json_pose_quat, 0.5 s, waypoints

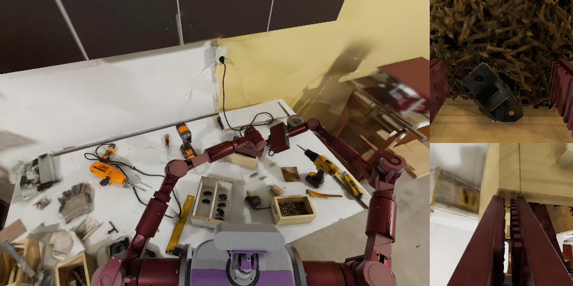R 663 -174 104, 7 74 -67, -100 10 0, 2. L 621 -97 67, 27 -9 -96, -33 -94 0, 58. Camera -104 72 1037, 64 1 -77, 2 -100 0
{"right": {"position": [0.663, -0.174, 0.104], "rotation": [0.301, -0.612, 0.677, 0.275], "gripper": 0.002}, "left": {"position": [0.621, -0.097, 0.067], "rotation": [0.023, 0.976, -0.166, 0.140], "gripper": 0.058}}

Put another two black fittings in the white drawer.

{"right": {"position": [0.662, -0.175, 0.102], "rotation": [0.298, -0.618, 0.676, 0.269], "gripper": 0.003}, "left": {"position": [0.620, -0.092, 0.058], "rotation": [0.024, 0.976, -0.166, 0.139]}}
